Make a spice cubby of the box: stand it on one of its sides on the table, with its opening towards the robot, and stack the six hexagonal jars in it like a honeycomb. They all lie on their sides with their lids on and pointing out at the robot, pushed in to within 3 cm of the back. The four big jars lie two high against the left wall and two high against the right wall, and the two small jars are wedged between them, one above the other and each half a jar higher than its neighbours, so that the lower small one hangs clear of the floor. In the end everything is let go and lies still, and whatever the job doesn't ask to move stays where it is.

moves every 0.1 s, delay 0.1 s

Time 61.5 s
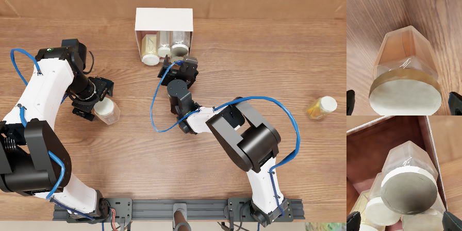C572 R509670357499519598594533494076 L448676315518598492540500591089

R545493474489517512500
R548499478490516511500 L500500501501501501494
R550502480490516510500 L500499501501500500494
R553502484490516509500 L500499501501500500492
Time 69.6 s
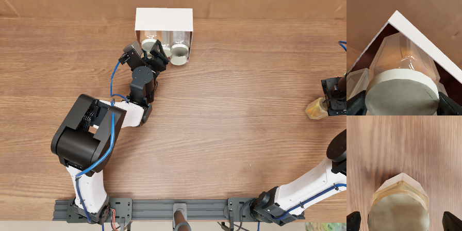C572 R637676321524597498497499400076 L487660369508507599575434499064

R500502502 L496523509497502501490
L496528504497502501490
L496529503497502501490
L496527502497502501490
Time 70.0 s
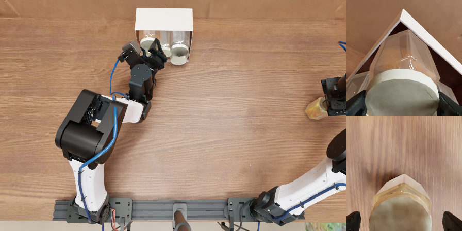C572 R638676321524597498497499400076 L485664371508507599575434499064

L496526501497502501490
R499501501500499500492 L497523501497502501490
R500501500500500500492 L498520500496502501490
R500500500500500500460 L498518500496502502514
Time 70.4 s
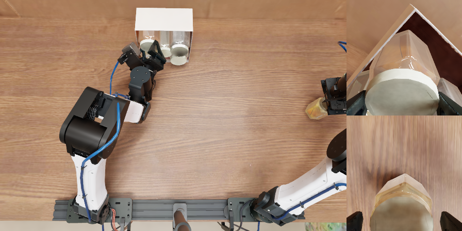C572 R637677321524597499498499400069 L485665371508507599575434498064

R500500500500500500460 L498516500496502501514
R500501500500500500460 L498516500496502501512
R500501500500500500460 L499519499495502502500
R498488500503500499460 L505517488495502502500
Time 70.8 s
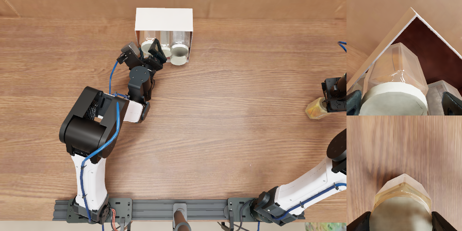C572 R637677321524597499498499400055 L484665372508506600575434498077

R496476501506500498490 L509515478495502502500
R484469504512500496490 L506514467494503503500
R473461509518499493490 L505508458495503503500
R478462509516500493490 L504499468497503502500
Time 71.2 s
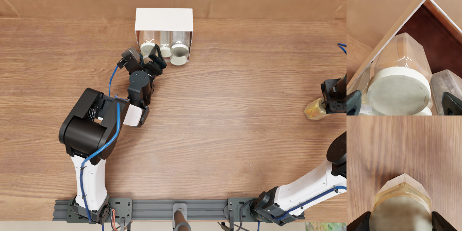C572 R635675320525597504498505400055 L485668365510510599576435499077

R471464514517500494490 L492494474496504505500
R468470514518500495490 L480495475493506509500
R459474512518500495490 L472494474492508511500
R456473514519500496490 L466491478494508511500
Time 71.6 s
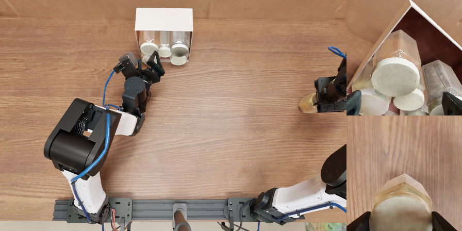C572 R625671323529594518501519402055 L480663359513514598580440498077

R456473514519501496490 L468493480494510510500
R458475513519502496490 L470497480493511510500
R458476511519503496490 L471497480493511510500
R460476510519503495490 L473496479494511510500
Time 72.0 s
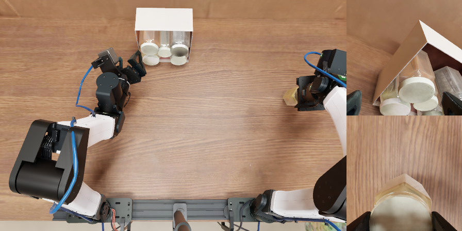C572 R607669327530589535505535407055 L465657356518521596585448495077

R461476509519503495490 L474496479495511510500
R462476509519503496490 L474497479495511510500
R463477509519504496490 L474498478495511509500
R463477509519504496490 L474496479495511509500
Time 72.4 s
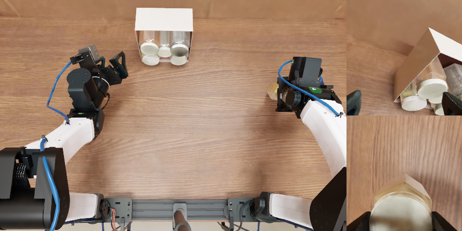C572 R595668329531583547508547412055 L455654352522527594589455492077

R463477508519504497490 L475492481497512509500
R464477508520504497490 L475486484499512509500
R464476507521504497490 L475481485501512508500
R464476507521504498490 L475480485501511508500
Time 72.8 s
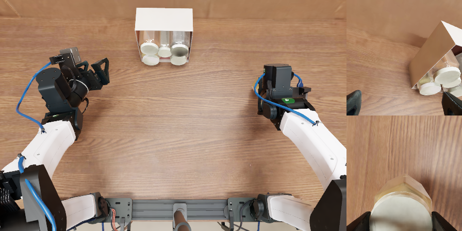C572 R580668332530574560511559420055 L443652347527534590591461488077

R465476505520504498490 L487486489501509506500
R465475506521504499490 L499490494502507504500
R465476505521505499490 L506496496501506502500
R465478504520505499490 L504500496500503501500
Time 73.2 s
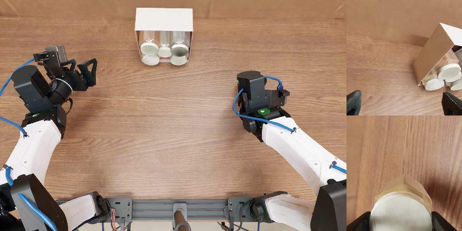C572 R566666334528563572514572432055 L440648345531535589592465481077

R465481503519505499490 L502500497
R466484503518505499490 L501500497
R466484502518505499490 L500500497
R466484502518505500490 L500500498
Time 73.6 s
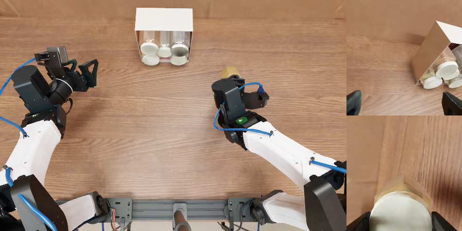C572 R551665335526551582515582444055 L440648344532534588592466480077

R465483501518505500490
R465483500518505500490 L500502499
R465482500518505500490 L500502499
R464480501518505501490
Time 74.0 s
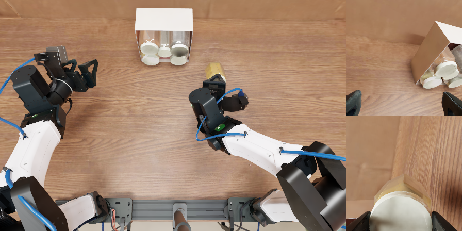C572 R538666336524538589516589457055 L440648344532534588592466480077

R463477502518505502490
R460473504519505503490 L500502499
R457469507519505504490 L500502499
R456470507518504503490 L500502499
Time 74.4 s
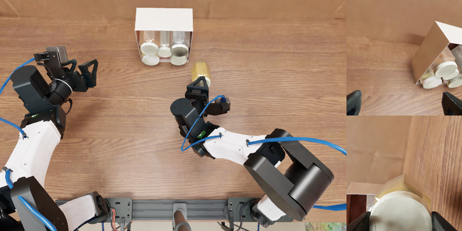C572 R525666336523526594515594471055 L440648344532534588592466480077

R457472506517504503490 L500502499
R457473506516504503490 L500502499
R460475507514504503490 L500502499
R464476507511504503490 L500502499
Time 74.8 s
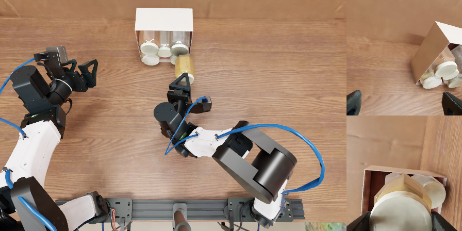C572 R512664338522512597512598485055 L440648344532534588592466480077

R470477506509503502490 L500502500
R478477503508503503490 L500502500
R480478503507502503490 L500502500
R480479503507502504490 L500502500
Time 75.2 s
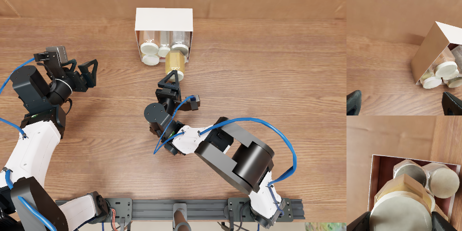C572 R506664340523507597512599490055 L440648344532534588592466480077

R479479504507501505490 L500502500
R480480503506501504490 L500502500
R481479502506500504490 L500502500
R481479502506500505490 L500502500
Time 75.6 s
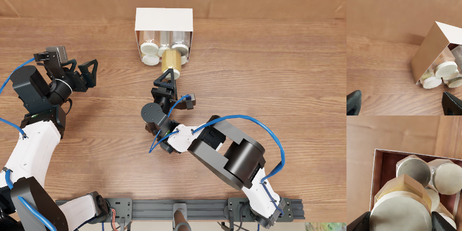C572 R503663342524503597512599494055 L440648344532534588592466480077

R481479502506500505490
R480480502505500505490 L500502500
R483480501505500505490
R486480500504500505490
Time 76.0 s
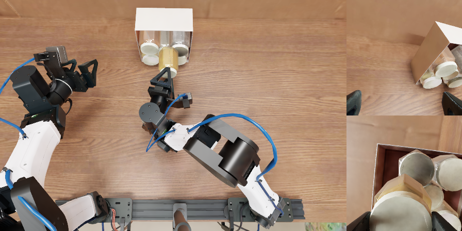C572 R500663343524502597512599496055 L440648344532534588592466480077

R488480499504500505490
R488480499504500505490
R488480499504500505490 L500502500
R488480499504500505490
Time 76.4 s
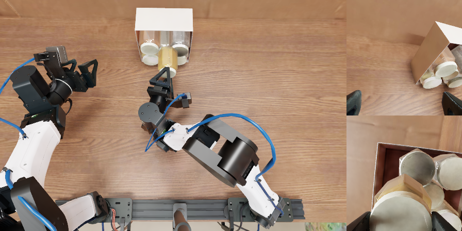C572 R499662343524501597511599497055 L440648344532534588592466480077

R490484499503500504490
R495489499502500503490
R499493500
R500494500
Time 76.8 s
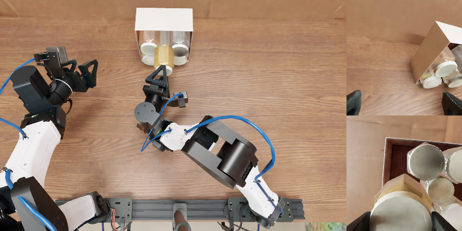C572 R497660343524500597509600498055 L440648344532535588592466480077

R500495500
R500495500
R500495500
R500495500
R500495500
R500495500
R500495500
R500495500
R500496500
R499498500
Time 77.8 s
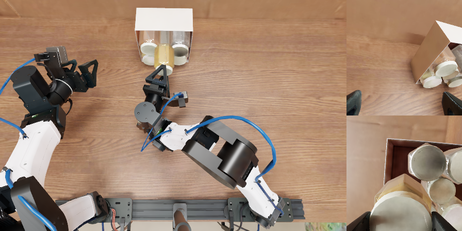C572 R497659343524499597508600499055 L440648344532535588592466480077

hold
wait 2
R499502511
R499504521500499500490
R499506529
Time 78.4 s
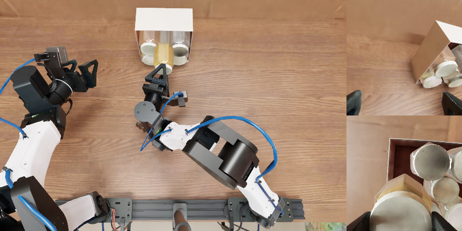C572 R496656344524498597506600500055 L440648344532535588592466480077

R502514534498499497490
R504521537497499496490
R503525537496499495490
R501524536496498495490
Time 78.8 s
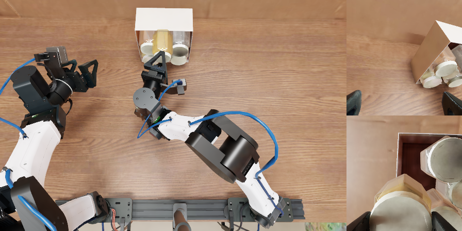C572 R496653353525497597504600502055 L440648344532535588592466480077

R502524537496498496490
R502527532496497495490
R503529529496497495490
R503531526495498494490
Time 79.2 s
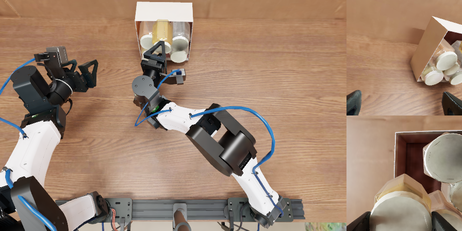C572 R496651360525496597502600503055 L440648344532535588592466480077

R503532525495498494490
R504532523495498494490
R505531521495498494490
R505530520495498494490
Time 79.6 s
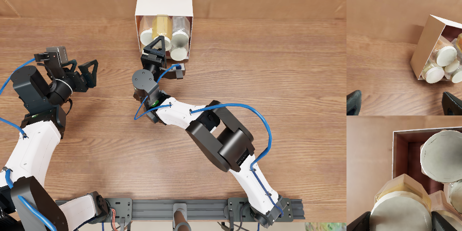C572 R495651364525496597502600503055 L440648344532535588592466480077

R506528520496499495490
R506527520496499495490
R507527518496499495490
R506528515496499495490
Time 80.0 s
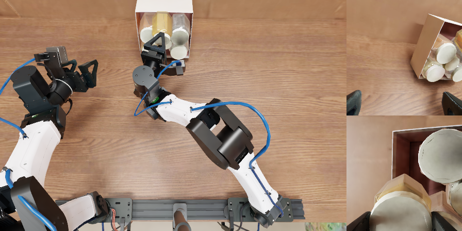C572 R495650367525496597502600504055 L440648344532535588592466480077

R506528513496500495490
R506528512495500495490
R506528511495500495490
R506528511496500495490
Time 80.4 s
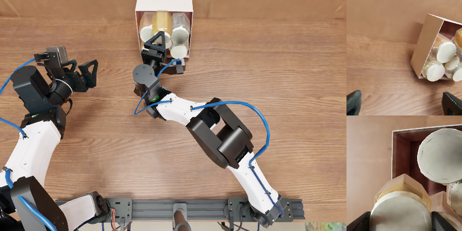C572 R496652368525496597503600503055 L440648344532535588592466480077

R506526509496500495490
R505520505497500496490
R501509501498499498490
R499499498
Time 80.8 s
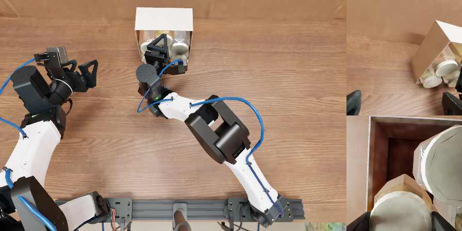C572 R497659371524499597508600499055 L440648344532535588592466480077

R499492497
R500493496
R500493496
R500493496
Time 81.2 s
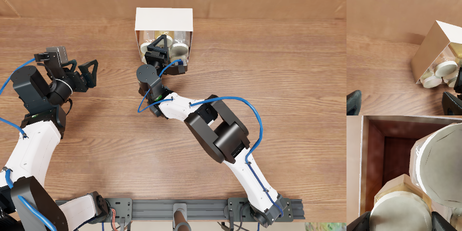C572 R497660371524499597508600499055 L440648344532535588592466480077

R500493497
R501494497
R501493498
R501493498
R500494499
R500496499
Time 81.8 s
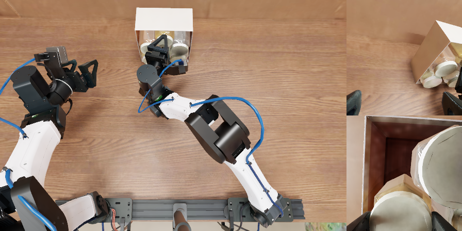C572 R498658370524499597507600499055 L440648344532535588592466480077

hold
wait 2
R500504501
R500507502
R499509502
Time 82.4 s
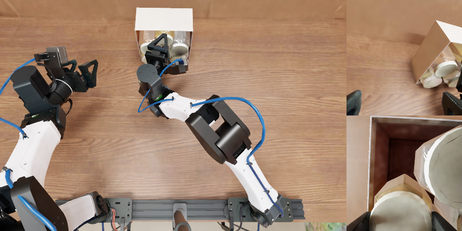C572 R498657370524499597507600500055 L440648344532535588592466480077

R499511502
R499511502
R498511502
R498511502500500500514
R498510502500500500514
R498510502500500500512
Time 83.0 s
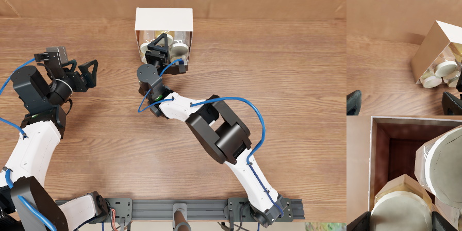C572 R498656370524497597505600502067 L440648344532535588592466480077

R498514502
R494514493
R490515483498500498500
R492513474497500498500
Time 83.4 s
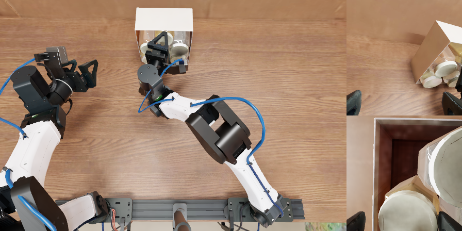C572 R498656370525496597504600503067 L440648344532535588592466480077

R492514466496499497500
R496508462497500497500
R499494461
R501491463
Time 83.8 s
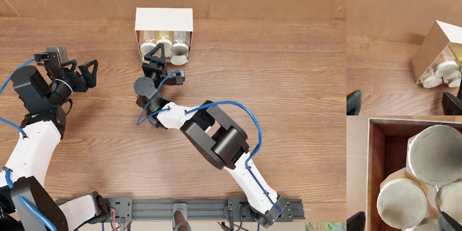C572 R495659359523498597505600501067 L440648344532535588592466480077

R502496467
R503500473498501497500
R503502481498501497500
R503501483498501497500
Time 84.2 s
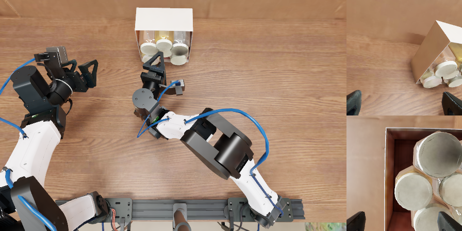C572 R495658351524498597504600501067 L440648344532535588592466480077

R502501484498500497500
R502500483498500497500
R501500484498500497500
R501501485
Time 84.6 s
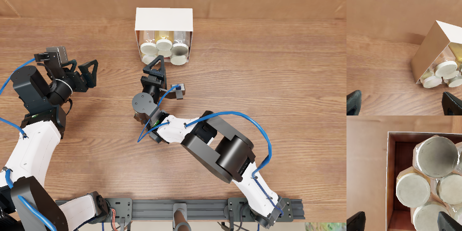C572 R495657348524498597504600501067 L440648344532535588592466480077

R501501485
R502501485
R502501488
R502501491
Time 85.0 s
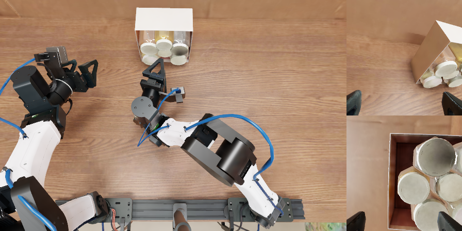C572 R495657345525498597504600501067 L440648344532535588592466480077

R501502493
R501503493499499497500
R501502494499499497500
R501504494498499496500
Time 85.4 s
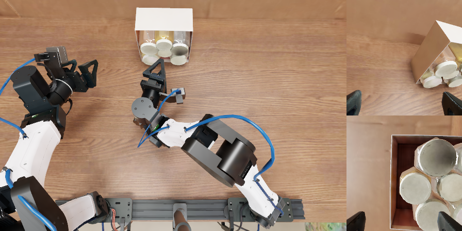C572 R496656345525498597504600501067 L440648344532535588592466480077

R500503495498499497500
R500501497
hold
hold
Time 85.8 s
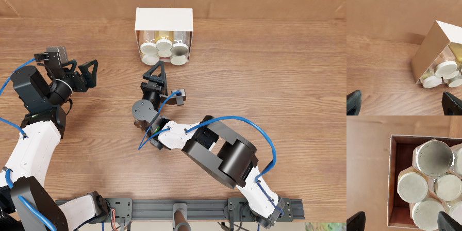C572 R496657344524499597506600500067 L440648344532535588592466480077

hold
hold
hold
hold
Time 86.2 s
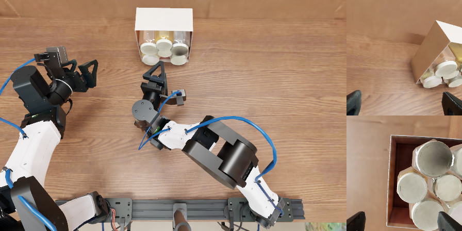C572 R496657344524499597507600499067 L440648344532535588592466480077

hold
R501502511500502503490
R502504521500504506490
R502503532501506511483
R503504541503507514488
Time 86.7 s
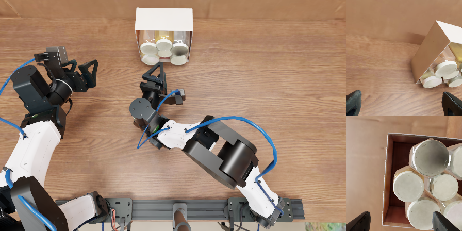C572 R494657346525501597506600497051 L440648344532535588592466480077

R507512545502508514482
R506517544501508514488
R504514531502505512494
R502509519504503510500
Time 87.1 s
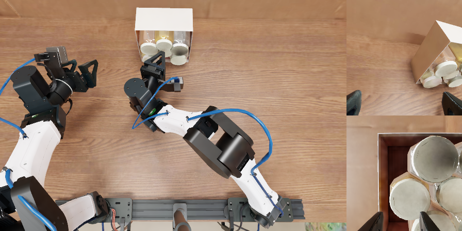C572 R496658358532504595494600497034 L440648344532535588592466480077

R501509516502501506500
R501510519501501503500
R502509523
R503510525
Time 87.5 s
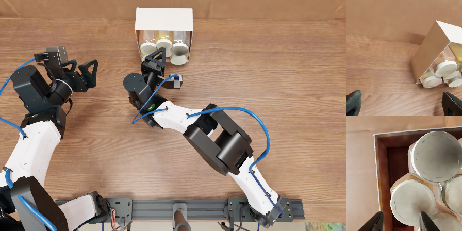C572 R496657360533504594491600499034 L440648344532535588592466480077

R502511525
R501511525
R501511523
R501511522
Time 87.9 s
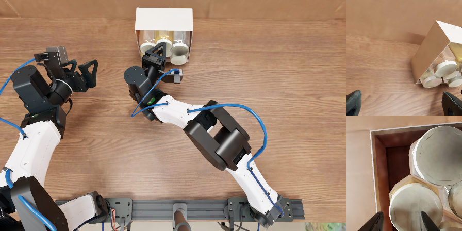C572 R496657365534504594491600499034 L440648344532535588592466480077

R501511518
R501512515
R502512512
R502512512
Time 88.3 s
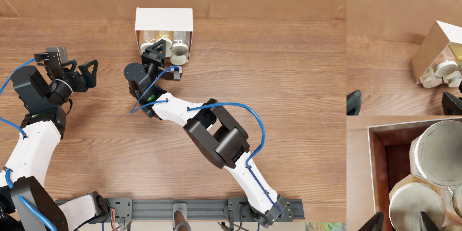C572 R496657366534504594491600499034 L440648344532535588592466480077

R502512512
R502511510
R501506496
R498500482
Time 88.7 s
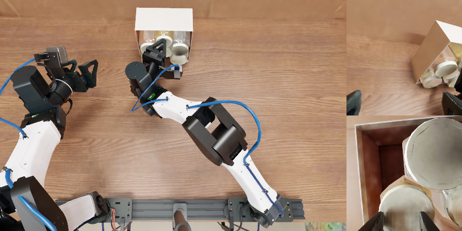C572 R496660369533504594491600498034 L440648344532535588592466480077

R498498470
R500496461
R497485457502500502516
R497476459503501504516
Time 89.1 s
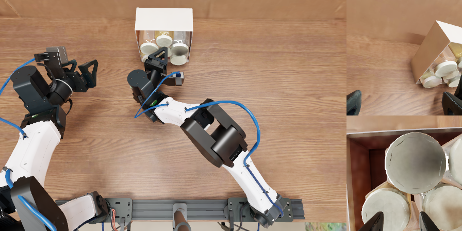C572 R497665362532506595493600496042 L440648344532535588592466480077

R500477465503502503508
R503481474502502503500
R504485477502503502520
R503486477502502502520
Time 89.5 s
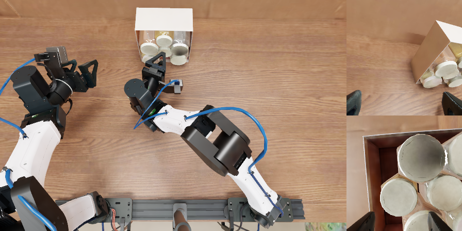C572 R496662356532505595492600497060 L440648344532535588592466480077

R502486477502502501510
R501485477
R502484478
R502484478501502502500
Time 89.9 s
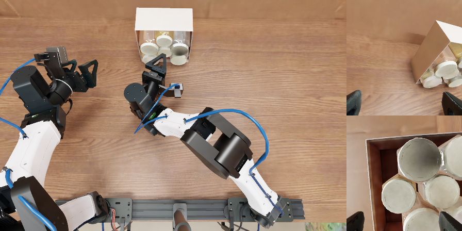C572 R496662352532505595492600497070 L440648344532535588592466480077

R502484478502502502500
R502485481502502502500
R502487484502502502500
R503488486
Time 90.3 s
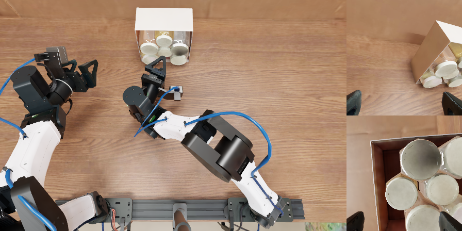C572 R496661350532505595492600498070 L440648344532535588592466480077

R503487486
R503487487
R502487487
R501488490
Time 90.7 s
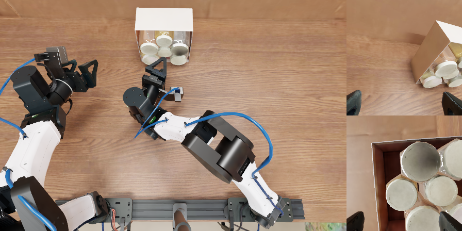C572 R496660348532505594492600498070 L440648344532535588592466480077

R501493494
R502499497
R501502499
hold
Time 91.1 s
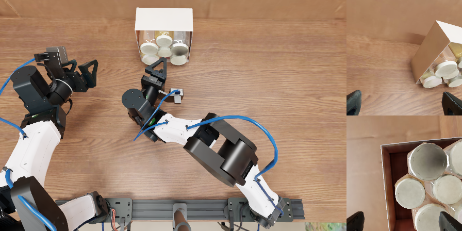C572 R497658347534504594490600499070 L440648344532535588592466480077

hold
hold
hold
hold
